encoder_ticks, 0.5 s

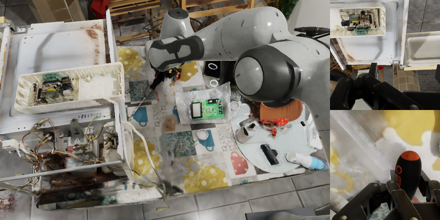R joints 11 73 14 -69 -9 143 -123, 669 -60 37, -2 14 -99, -60 -80 -10, 36. L joints 3 -62 8 -161 2 127 6, 352 402 582, 49 -2 -87, 0 100 -2, 89. Camera 65 10 904, 45 -8 -89, -9 -100 4
2178,2882,2207,1264,1947,3670,654,36,2078,1338,2139,221,2076,3495,2115,89

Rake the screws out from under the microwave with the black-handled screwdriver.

2182,2873,2209,1227,1954,3696,666,0,2078,1338,2139,221,2076,3495,2115,89
